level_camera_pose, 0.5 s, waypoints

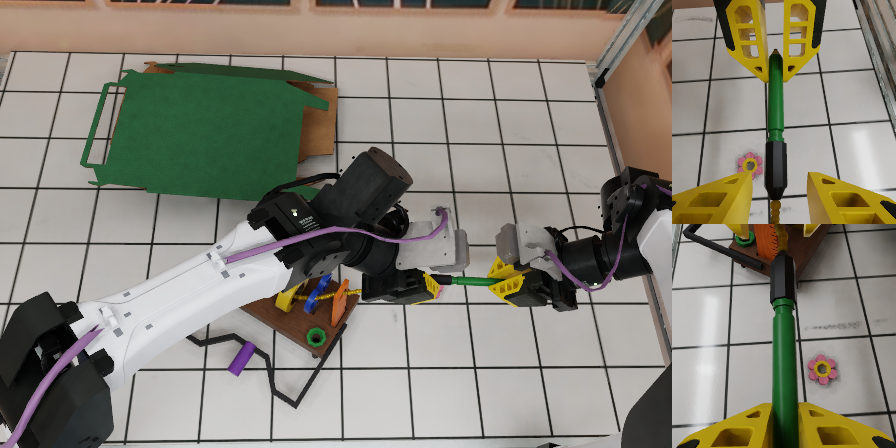R 245 698 262, -73 68 2, 3 0 100, 11. L 149 669 261, 76 65 -2, -5 3 -100, 28. Camera 859, 4 90 44, 100 -5 0
R561674315427568502503500600011 L537667315576565498495503400028

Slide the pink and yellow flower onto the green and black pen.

R561674315427568502503500600000 L540675316575567497497499400028
